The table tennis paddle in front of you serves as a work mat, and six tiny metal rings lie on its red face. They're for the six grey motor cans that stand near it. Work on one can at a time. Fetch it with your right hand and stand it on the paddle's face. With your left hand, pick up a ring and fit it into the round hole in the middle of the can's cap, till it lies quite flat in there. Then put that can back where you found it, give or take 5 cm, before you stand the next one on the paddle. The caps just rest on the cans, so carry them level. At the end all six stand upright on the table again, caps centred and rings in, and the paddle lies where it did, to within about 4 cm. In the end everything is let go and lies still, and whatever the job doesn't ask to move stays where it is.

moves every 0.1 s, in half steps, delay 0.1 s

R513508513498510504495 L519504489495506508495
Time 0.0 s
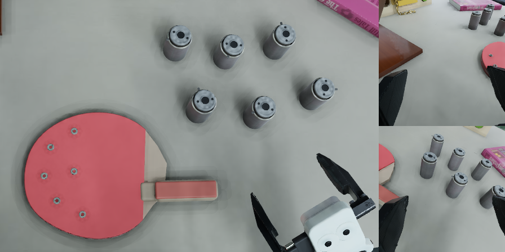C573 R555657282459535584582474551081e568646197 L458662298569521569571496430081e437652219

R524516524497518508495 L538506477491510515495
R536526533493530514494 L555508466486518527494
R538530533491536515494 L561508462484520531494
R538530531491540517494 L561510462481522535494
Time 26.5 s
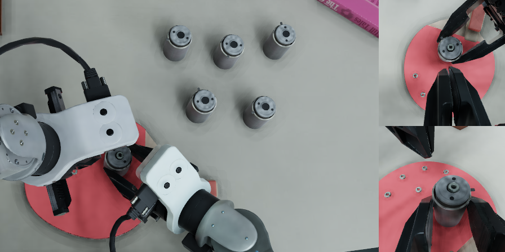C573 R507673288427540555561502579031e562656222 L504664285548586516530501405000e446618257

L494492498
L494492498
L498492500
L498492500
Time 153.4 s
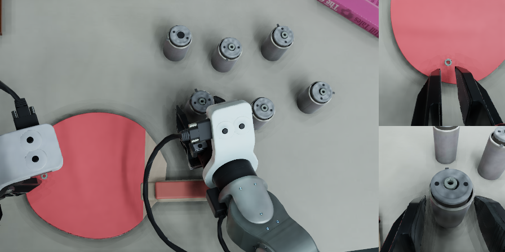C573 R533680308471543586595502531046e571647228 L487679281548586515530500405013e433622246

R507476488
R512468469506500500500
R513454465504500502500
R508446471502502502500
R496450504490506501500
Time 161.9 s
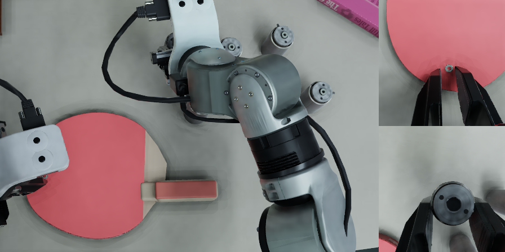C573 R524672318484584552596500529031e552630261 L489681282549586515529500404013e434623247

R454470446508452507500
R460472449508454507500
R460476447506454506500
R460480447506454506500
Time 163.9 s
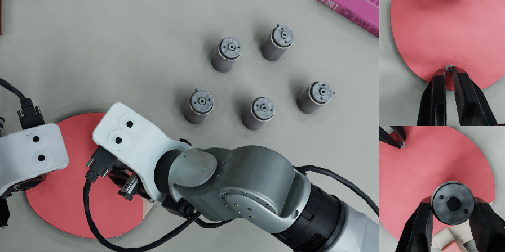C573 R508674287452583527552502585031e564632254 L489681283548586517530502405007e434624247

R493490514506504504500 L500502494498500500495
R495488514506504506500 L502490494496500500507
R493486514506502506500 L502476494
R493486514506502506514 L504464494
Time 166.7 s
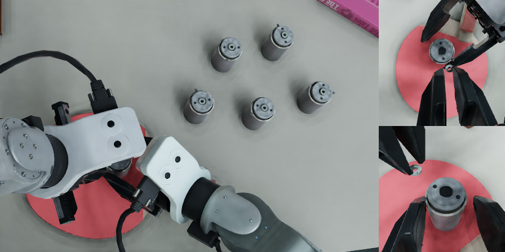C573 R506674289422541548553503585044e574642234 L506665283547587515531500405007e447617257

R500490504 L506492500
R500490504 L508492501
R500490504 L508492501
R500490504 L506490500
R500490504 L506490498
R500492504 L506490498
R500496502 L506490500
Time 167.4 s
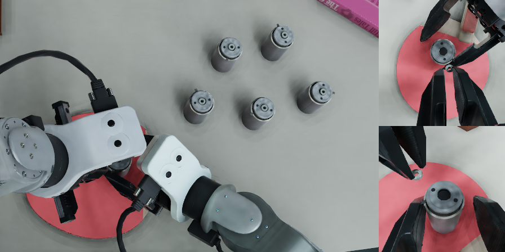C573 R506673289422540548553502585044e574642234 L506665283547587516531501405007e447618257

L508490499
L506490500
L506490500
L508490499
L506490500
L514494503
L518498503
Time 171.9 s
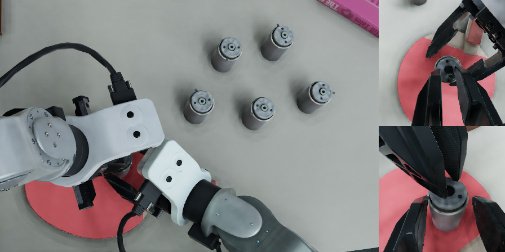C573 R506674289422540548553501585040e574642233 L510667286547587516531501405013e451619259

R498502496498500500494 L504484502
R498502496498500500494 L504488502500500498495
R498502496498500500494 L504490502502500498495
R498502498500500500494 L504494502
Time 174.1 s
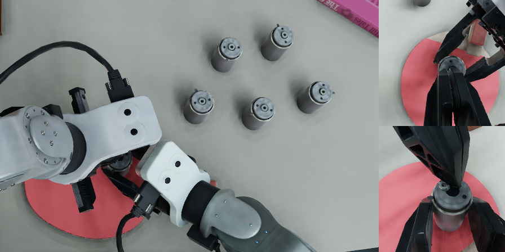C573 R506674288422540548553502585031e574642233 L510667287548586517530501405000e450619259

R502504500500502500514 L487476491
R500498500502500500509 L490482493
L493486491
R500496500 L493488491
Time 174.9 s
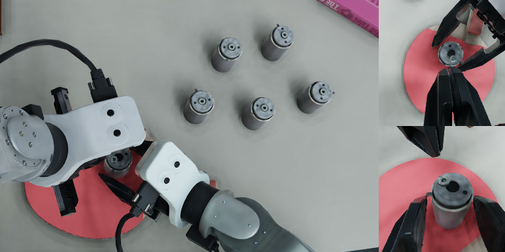C573 R506675288422541548553502585044e574642233 L505664286548586517531501405000e447617257

R500496500 L494490494
L496490494
L498492496
L500492496
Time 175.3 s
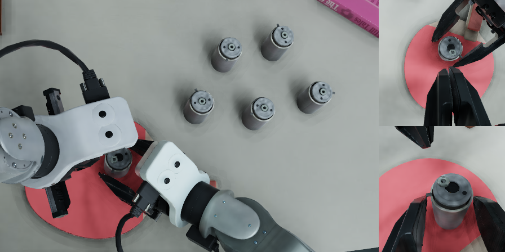C573 R506675288422540548553502585044e574642233 L504663285548586517531501405000e445616257

L502494496
L504494498
L504494498
L504494498
L504494498
L504494498
L504494498
L504494498
L502494498
L502494498
L502494498
L502496500
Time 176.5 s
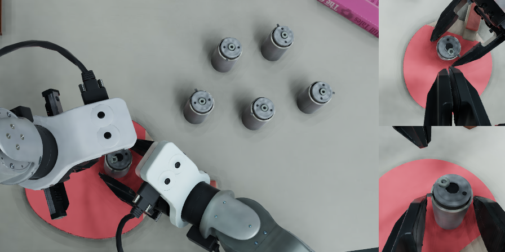C573 R506674288422540548553501585044e574642233 L504663285548586516530501405000e445616257

L502496500
L502496500
L502496500
L502496500
L502496500
L502496500
R500500500500500500495 L510500501500500500514
R500500500500500500495 L518506501500500500513
R500500500500500500494 L516504501500500500508
R500500500500500500494 L512506505
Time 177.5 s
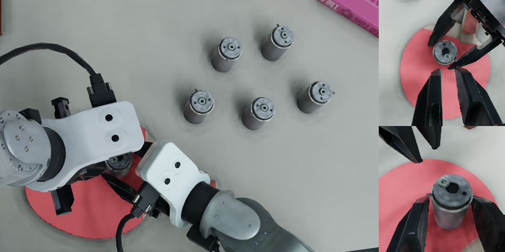C573 R506674288422540548553501585039e574642233 L507664284548586515529501404013e447617257

R500500502500500500494 L510508503
R500500500500500500494 L514512503
R500500500500500500494 L508508503
R500500502500500500494 L506508502
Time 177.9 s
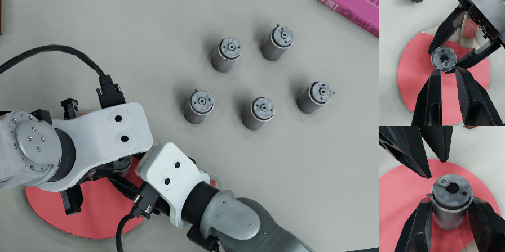C573 R506674288422540548553501585031e574642233 L509665284548586515529500404013e448618258

R500500502500500500494 L504508504
R500500502500500500495 L504508504
R500500502500500500495 L502508504
R500500502500502500507 L500506504
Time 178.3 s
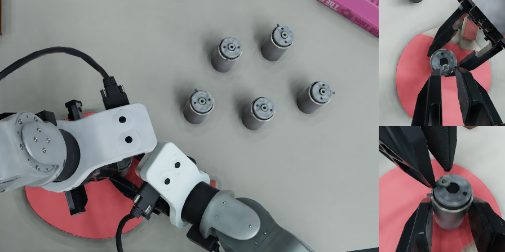C573 R506674288422540548553501585031e574642233 L509666284548586515530500405013e449618258

L500504502
L502504502
hold
L502502502
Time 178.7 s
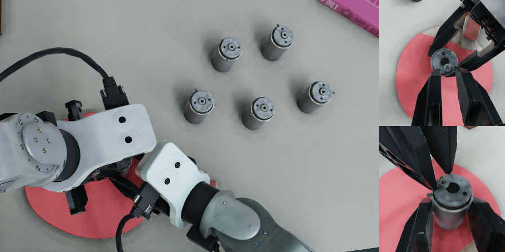C573 R506674288422540548553501585031e574642233 L509667285548586515530500405013e449619258

hold
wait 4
L500502500
L500504500
L500504500
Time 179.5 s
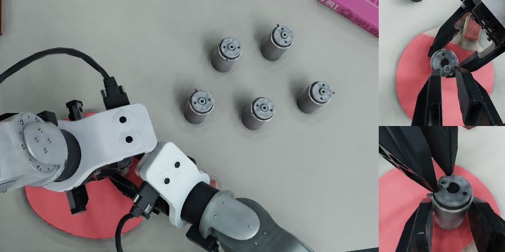C573 R506674288422540549554501584031e574642233 L509667285548586515530500405013e449619258

hold
L498502500500500500495
L498502500500500500495
L500502498498500500495
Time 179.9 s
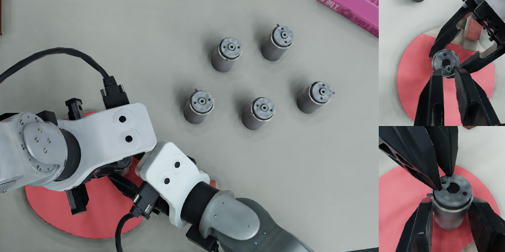C573 R506674288422540549554501584031e574642233 L509667285548586517530501405008e449619258

L500502496498500500495
L500502496498500500495
L500502496498500500495
L500502496498500500507
L500496496
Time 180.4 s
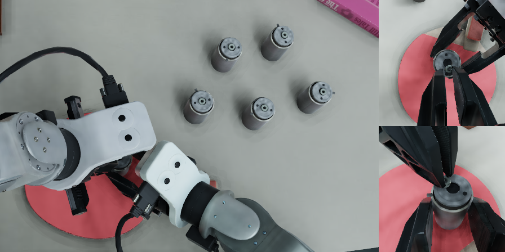C573 R506674288422540549554501584031e574642233 L509667285548586517530501405007e449619258

L500488496
L502486496
L506486496
L506492500
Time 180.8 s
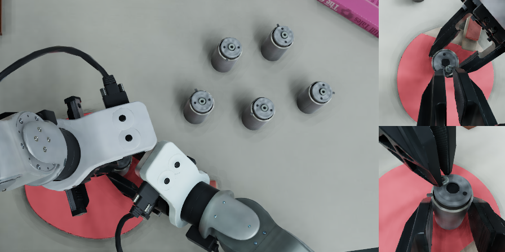C573 R506674288422540549554501584031e574642233 L509666285548586516530501405007e449619258

L506498502
L504500504
L504500504
L502500504
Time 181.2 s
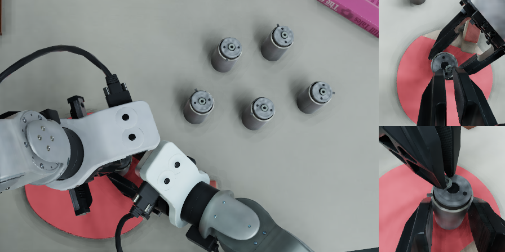C573 R506674288422540549554501584031e574642233 L510667285548586516531500405007e450619259

hold
hold
hold
hold
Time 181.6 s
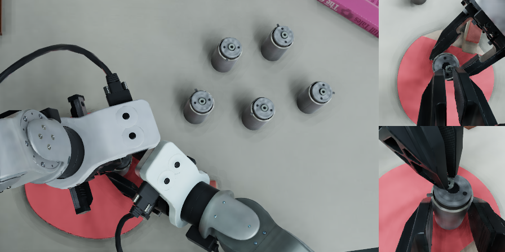C573 R506674288422540549554501584031e574642233 L510667286548586516530500405007e450619259

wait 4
L502500502
L502502506
L502502506
L500504506
hold
L500502502
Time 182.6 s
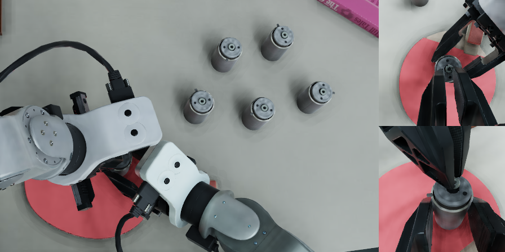C573 R506674288422540549554501584031e574642233 L510667287548586516530500405007e451619259

hold
hold
L500502498500500500514
L500500498500500500506
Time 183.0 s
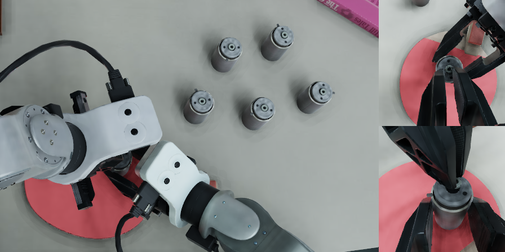C573 R506674288422540549554501584031e574642233 L510667287548586516530500405012e451619259

hold
hold
hold
hold
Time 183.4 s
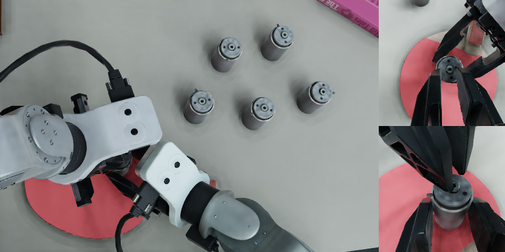C573 R506674288422540549554501584031e574642233 L510667287548586516530501405013e451618259

hold
L500496498
L500488498
L500488498
L498488500
L498494500500500500495
L498496502502500500495
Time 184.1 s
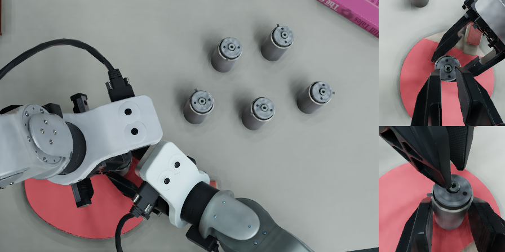C573 R506674288422540549554501584031e574642233 L510666286548586516531500405010e451618259

L500500500
L500502500
L500506502
L500510502
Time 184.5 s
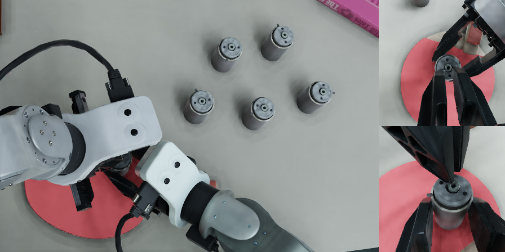C573 R506674288422540549554501584031e574642233 L510666286548586516530501405007e451618259

L500512502
L500512502
L500510502
L498510502
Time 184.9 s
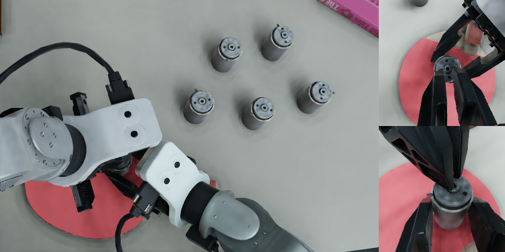C573 R506674288422540549554501584031e574642233 L511667286549586516530500405007e451619259

L496508502
L496510500
L494508500500500502495
L494508500500500502495
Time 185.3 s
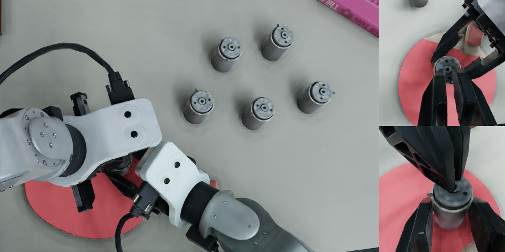C573 R506674288422540549554501584031e574642233 L511667287549585517531502405000e450619259

L494510496
L494510496
L496508496
L496508496496500504507
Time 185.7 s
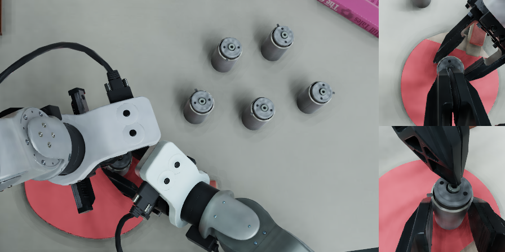C573 R506674288422540549554501584031e574642233 L511667287549585517530502405000e450619259

L498496496
L498486496
R500500500500498500514 L488484495
R500500500500500500514 L482484495
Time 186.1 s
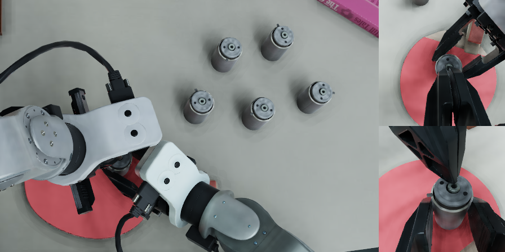C573 R506674288422540549554501584036e574642233 L510666286548586515530500405000e450618259

R502502500500500500509 L484490495
L488492493
L488492493
R502504498 L486494495
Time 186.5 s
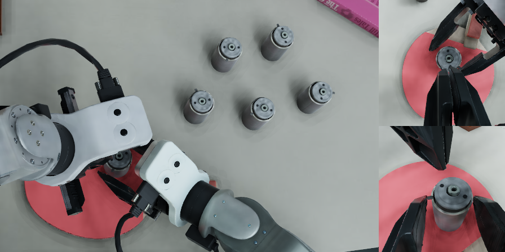C573 R506674288422539549553501585044e574642233 L507664286548586516531501405000e448617258

R502504498 L488494493
R502504498 L488494495
R502504498 L488494495
R502504498 L490496495
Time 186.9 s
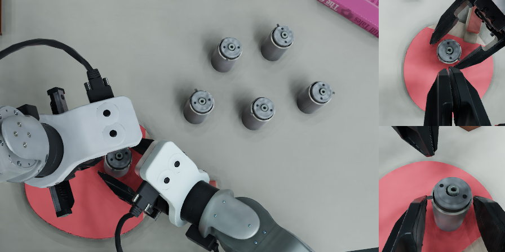C573 R506674288422540549553501585044e574642233 L505663285548586516530501405000e446616257

L492498495
L494498496
L496500498
hold
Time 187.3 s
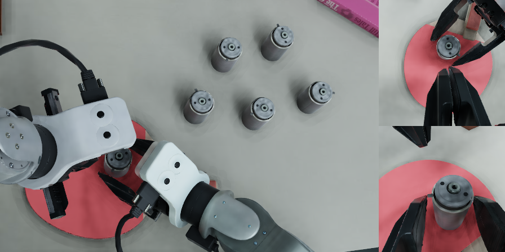C573 R506674288422540548553501585044e574642233 L504663285548586516530501405000e445616256

hold
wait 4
R502500500491500485500 L486504497500500498514
R502500500482500473500 L472508496500500498513
R498498496475500464500 L462510497502500500508
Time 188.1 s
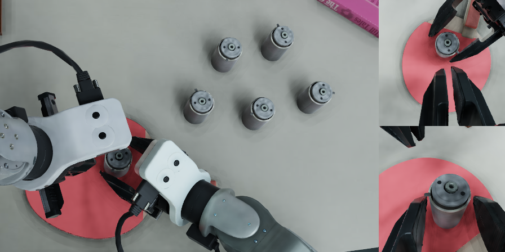C573 R506674289426547548554499584044e573641236 L501664284549586515531499405013e443616255

R497504490469500462500 L464510495
R501506488469500460500 L466510494
R503510484467500459500 L470510494
R505510484469500462500 L474510494
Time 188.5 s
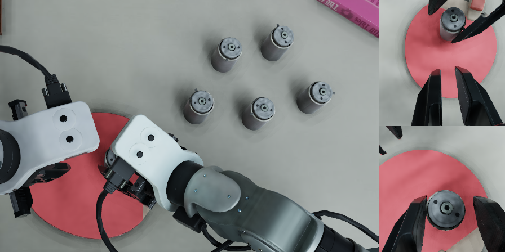C573 R506673289439569539553499585044e569636246 L495665283548586516531500405013e438616251

R509512487471500464500 L474508496
R509510489482500477494 L478508496
R507508490489500489494 L480506499
R502502496496500498488 L484506499
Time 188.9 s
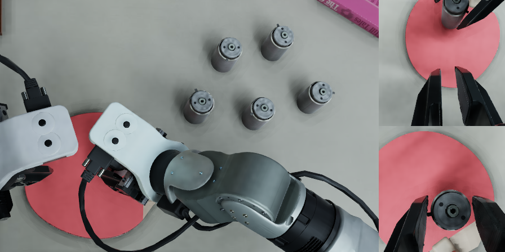C573 R507675288450581531553501585039e564634253 L491666283549586516531500405013e435616248

R498498500498500500488 L486506499
R496496500498500500488 L492506497
R498496500498500500488 L494504498
R498496500500500500494 L496502498
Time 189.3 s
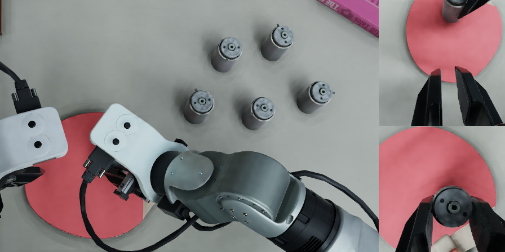C573 R507675287451582530554501584031e564634253 L489667282549586516530500405013e433616247

R498496500500500502494 L496502500
R498488500500500502494 L498504500
R498480500500500500504
R496470500
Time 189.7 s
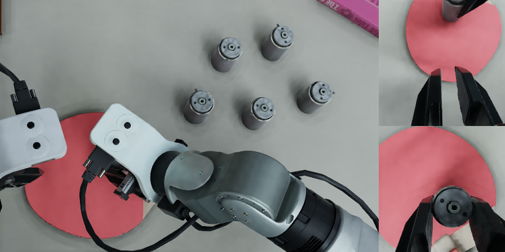C573 R508675287452582530554501584031e564633253 L489667282549586516530500405013e433616247

R494462502
R492464501
R494468502
R496474504e506476506
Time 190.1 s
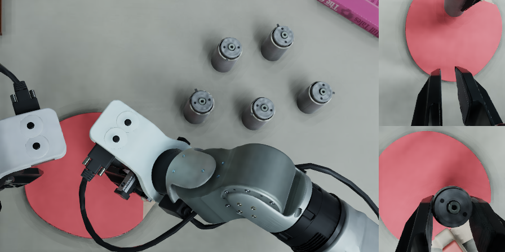C573 R507670287452582530554501584031e564631255 L489667282548586516530500405013e433616247

R496478504e506476506
R496482504
R490492497
R494496504
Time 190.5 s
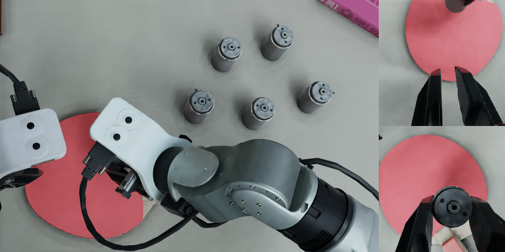C573 R507669287452583530553501585031e565629255 L489667282548586516530500405013e433616247

R496498504
R496500504
R496496506
R496494506
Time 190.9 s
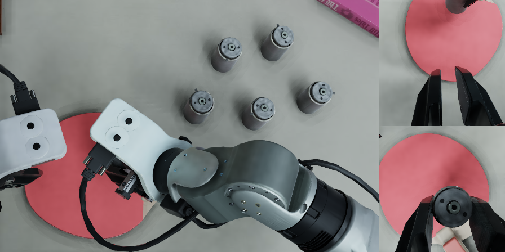C573 R508669287452583530554501584031e565629255 L489667282548586516530500405013e433616247

R494492504
R494492506
R496492506
R494492504
R496492506
R496492506
R496492506
R496492506
R496492506
R496492506
R496492506
R504492526502502502507 L484496497500500500533
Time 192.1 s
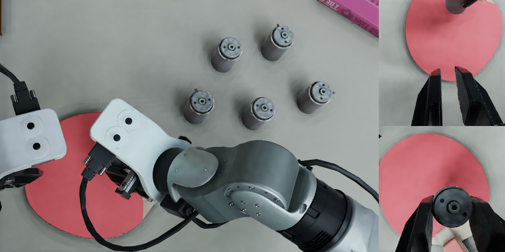C573 R507670287452582529554501584031e565629255 L489667282548586516530500405013e433615246

R515494545502504502500 L468494494500500500533
R527496568502520502500 L459494491500502500520
R536498579502534500500 L463494489
R524496558502528500500 L477496492
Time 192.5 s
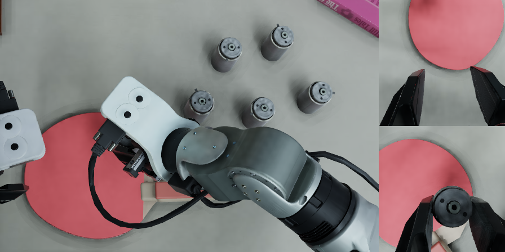C573 R511670295454582533561503579031e564628256 L482666281548586516531500405045e430614243

R522494556502532500500 L480496493
R524492560504538500500 L475496492
R525492566502546502500 L466494494
R525492564500548504500 L473494492
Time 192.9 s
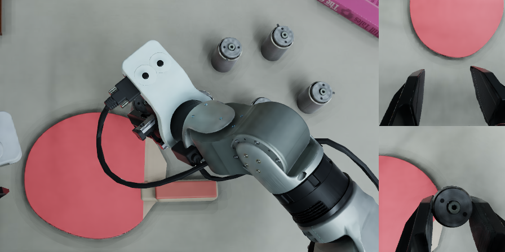C573 R516670305463583543577500564031e561629258 L477665280548586516531500405045e428613239

R525490564502548504500 L477496492
R527490564502548504500 L478498494
R526490560502544502500 L482498495
R524492558500540502500 L484498497
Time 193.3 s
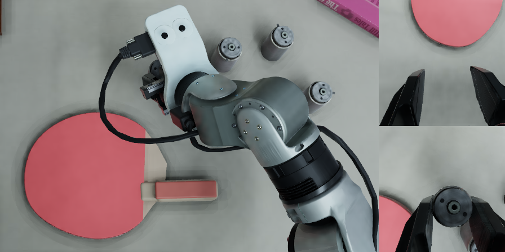C573 R521670316477582552592501540031e557629260 L474665279549586515529500404045e426611236

R522494554500536502500 L488498497
R522498552502532502500 L492500497
R523506546502528498500 L494500500
R519510540502522498500 L496500500
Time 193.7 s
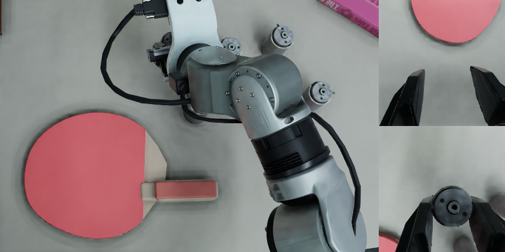C573 R525671324487583555598502521031e551628263 L473664279549586515529501404045e426611235

R510508525502512498500
R507508517504508498500
R503510512504504498500 L496500500
R497510510 L496500500
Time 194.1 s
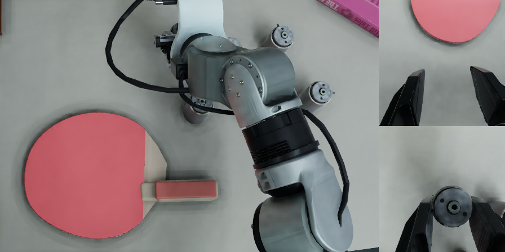C573 R527674327490582556599502514031e549627264 L473664279549586515529501404045e426611235

R502512506
R500512504
R498510504
R496508504
